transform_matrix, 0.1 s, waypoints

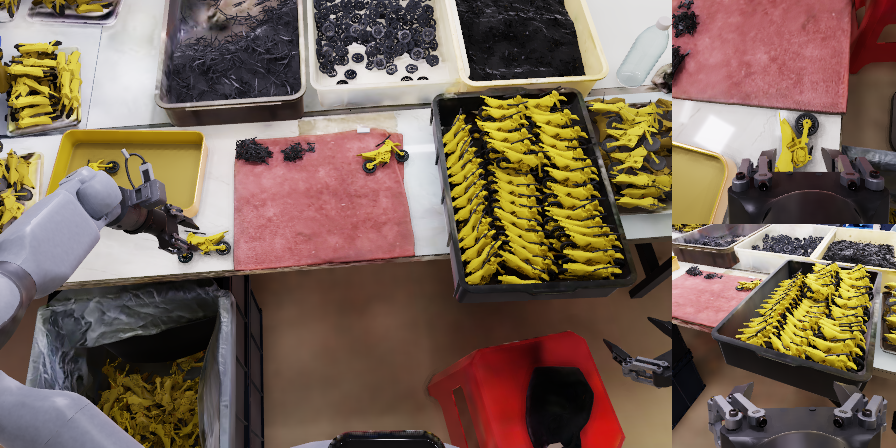R 295 -447 207, 74 31 -59, 39 -92 0, 90. L 560 334 59, 16 -39 -91, -97 -21 -8, 52. Camera 21 28 1145, 46 1 -89, -2 -100 -2
right matrix: 0.545 0.388 0.743 0.295 0.232 -0.922 0.311 -0.447 0.806 0.002 -0.593 0.207; gripper: 0.090
left matrix: 0.161 -0.975 0.156 0.560 -0.896 -0.210 -0.390 0.334 0.413 -0.077 -0.907 0.059; gripper: 0.052

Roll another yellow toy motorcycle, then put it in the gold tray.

left matrix: 0.164 -0.973 0.164 0.560 -0.897 -0.216 -0.386 0.334 0.411 -0.084 -0.908 0.059
